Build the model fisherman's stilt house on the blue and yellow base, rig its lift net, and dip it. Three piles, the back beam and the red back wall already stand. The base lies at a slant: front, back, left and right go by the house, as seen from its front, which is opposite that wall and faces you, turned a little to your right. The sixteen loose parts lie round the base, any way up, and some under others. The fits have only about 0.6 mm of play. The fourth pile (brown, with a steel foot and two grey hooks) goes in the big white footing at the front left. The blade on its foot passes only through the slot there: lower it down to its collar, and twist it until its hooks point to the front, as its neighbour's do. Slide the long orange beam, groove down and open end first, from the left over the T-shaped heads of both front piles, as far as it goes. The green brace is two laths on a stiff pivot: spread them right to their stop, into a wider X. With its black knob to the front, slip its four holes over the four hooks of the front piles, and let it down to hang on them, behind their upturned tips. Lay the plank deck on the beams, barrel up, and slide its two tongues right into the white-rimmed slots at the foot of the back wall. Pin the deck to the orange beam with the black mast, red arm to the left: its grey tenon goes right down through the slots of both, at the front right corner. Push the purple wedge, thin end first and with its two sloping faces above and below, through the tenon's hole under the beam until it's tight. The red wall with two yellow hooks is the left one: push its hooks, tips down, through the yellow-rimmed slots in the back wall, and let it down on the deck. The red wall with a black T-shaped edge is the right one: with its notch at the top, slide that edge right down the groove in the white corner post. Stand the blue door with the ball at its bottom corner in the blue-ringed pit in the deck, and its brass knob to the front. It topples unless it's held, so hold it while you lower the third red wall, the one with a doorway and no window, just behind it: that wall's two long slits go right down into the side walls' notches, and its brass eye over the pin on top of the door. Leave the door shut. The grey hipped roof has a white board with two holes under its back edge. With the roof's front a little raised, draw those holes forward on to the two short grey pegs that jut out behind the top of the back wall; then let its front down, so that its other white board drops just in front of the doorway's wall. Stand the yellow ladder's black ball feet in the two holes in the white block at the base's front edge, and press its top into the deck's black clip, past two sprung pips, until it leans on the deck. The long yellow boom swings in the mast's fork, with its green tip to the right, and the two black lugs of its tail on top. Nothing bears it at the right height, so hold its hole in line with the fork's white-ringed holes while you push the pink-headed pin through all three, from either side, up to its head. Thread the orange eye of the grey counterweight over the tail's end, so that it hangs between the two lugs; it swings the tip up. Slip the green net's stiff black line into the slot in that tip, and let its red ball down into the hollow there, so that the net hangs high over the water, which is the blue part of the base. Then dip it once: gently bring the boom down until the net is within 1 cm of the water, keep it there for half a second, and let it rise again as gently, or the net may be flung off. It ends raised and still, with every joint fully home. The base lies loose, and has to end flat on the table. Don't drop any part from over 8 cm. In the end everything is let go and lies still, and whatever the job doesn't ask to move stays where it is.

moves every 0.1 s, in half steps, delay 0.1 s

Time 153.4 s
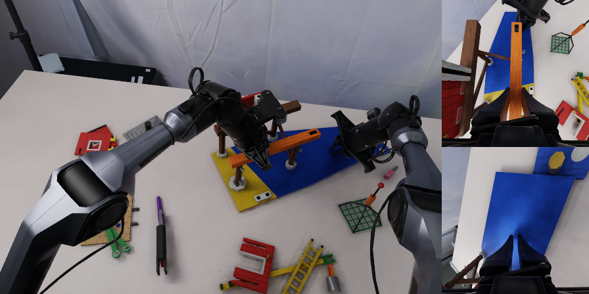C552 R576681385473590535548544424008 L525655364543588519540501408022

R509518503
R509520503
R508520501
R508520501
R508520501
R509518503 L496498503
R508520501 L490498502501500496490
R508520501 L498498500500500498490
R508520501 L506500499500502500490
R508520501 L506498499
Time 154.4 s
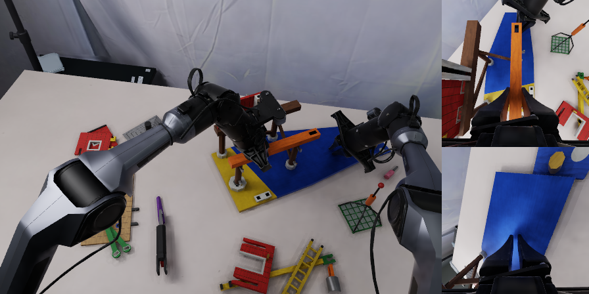C552 R576681385473590535548544424008 L525655364543588520539502408022

R508520501
R509520503
R508518501
R508518501
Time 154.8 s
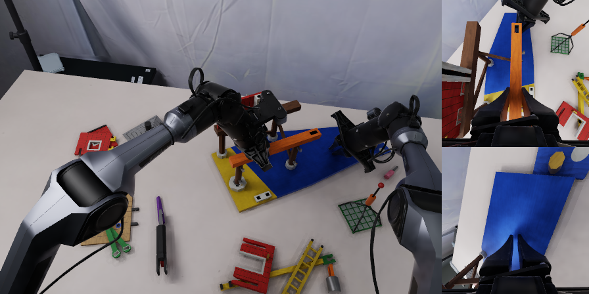C552 R576681385473590535548544424008 L525655364543588520539502408022

R508520501
R508520501
R509518503
R508520501
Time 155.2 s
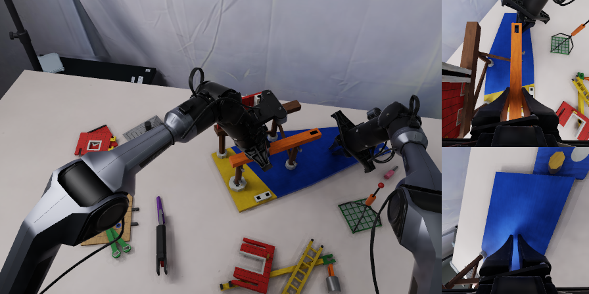C552 R576681385473590535548544424008 L526655365543588520539502408022

R508520501
R509520503
R509518503
R508518501
R508520501
R508520501 L498498498502500500490
R508520501 L496498499506500497490
R509520503 L494498501502498498490
R509518503 L495500505499498496490
R508518501 L498500502495500497490
R508520501 L498502502495500495490
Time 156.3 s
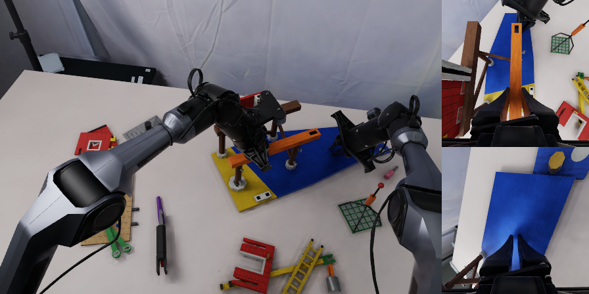C552 R576681385473590535548544424008 L525655364544588520539502408022

R508520501 L500502500497500496490
R508520501 L502502500502500500490
R508520501 L502502500504500501490
R509518503 L502502500506500501490
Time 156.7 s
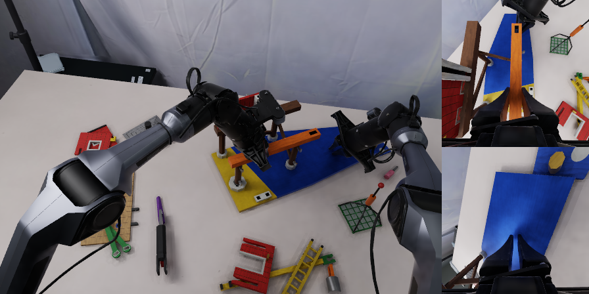C552 R576681385473590535548544424008 L525655364545587519539500408022

R508518501 L499502504504498499490
R509518503 L497502507500498498490
R509518503 L497498507498498498490
R508520501 L500496502495500497490
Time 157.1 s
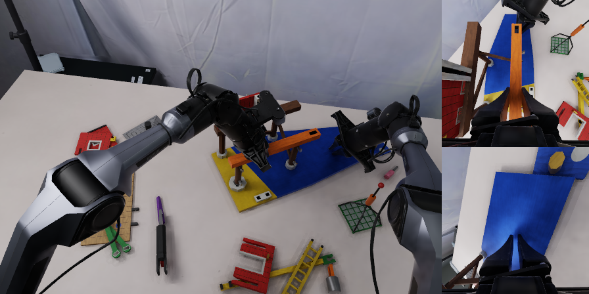C552 R576681385473590535548544424008 L525655364544587520539501408022

R508520501 L502496500498500498490
R508520501 L502496500502500500490
R508520501 L502498500
R509518503 L502500502506500501490
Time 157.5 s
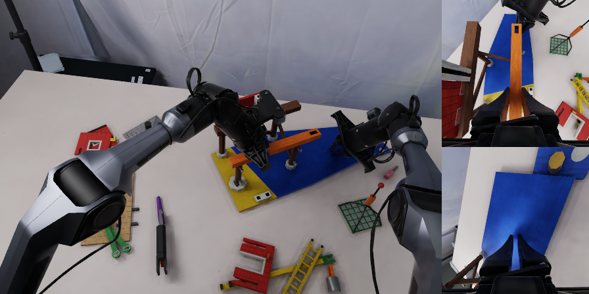C552 R576681385473590535548544424008 L525655364545587519539500408022

R508520501 L499500504504498499490
R508518501 L497502505500498500490
R509518503 L497502505
R509520503 L499500504
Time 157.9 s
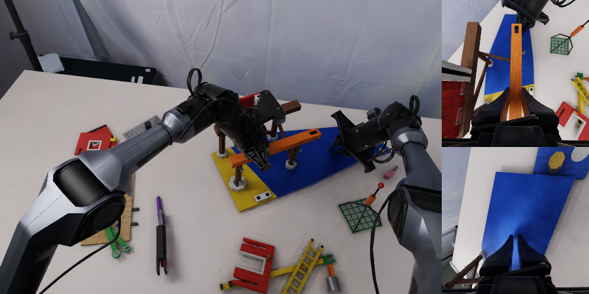C552 R576681385473590535548544424008 L525655364544587520539501408022

R508520501
R508520501
R508520501
R508520501
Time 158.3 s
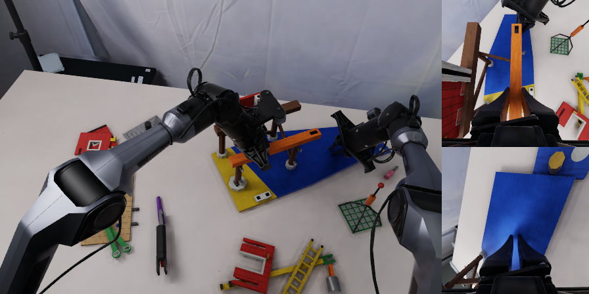C552 R576681385473590535548544424008 L525655365544587520539501408022

R509518503
R508520501
R508520501
R509520503
R508520501
R508520501
R509518503
R508520501 L500498498504500499490
R508520501 L499496496506502499490
R508520501 L498498498504500497490
R509518503 L498498500500500498490
R508518501 L498500500498502498490
R508518501 L498502500495502497490
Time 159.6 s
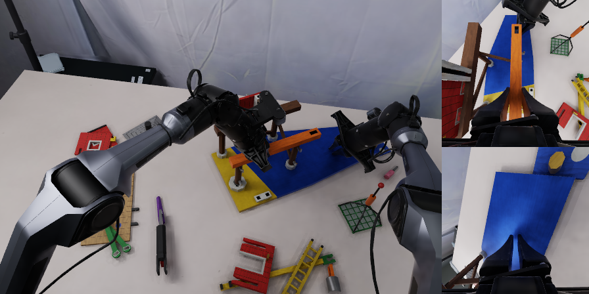C552 R576681385473590535548544424008 L525655364545587521540501408022

R508520501 L500502500500502498490
R509520503 L502502498502502500490
R508520501 L502502498504502501490
R508520501 L502504498507502503490
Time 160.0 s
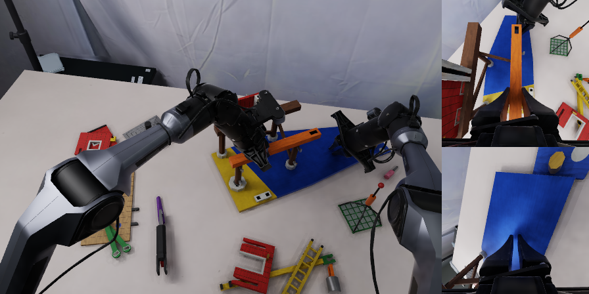C552 R576681385473590535548544424008 L525655364546587520539500408022

R508518501 L500502500502500502490
R509518503 L497500505500500500490
R508520501 L498498502498500498490
R508518501 L500496502496502499490
